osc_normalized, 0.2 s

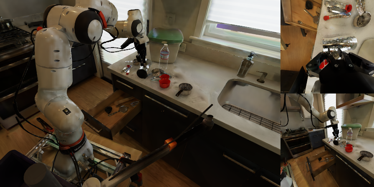R 641 -98 106, 6 -16 -99, 100 6 5, 33. Camera -264 -474 651, 70 31 -65, 41 -91 0

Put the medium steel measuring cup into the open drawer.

[0.170, -0.174, -0.095, -0.023, -0.002, 0.029, 0.18]
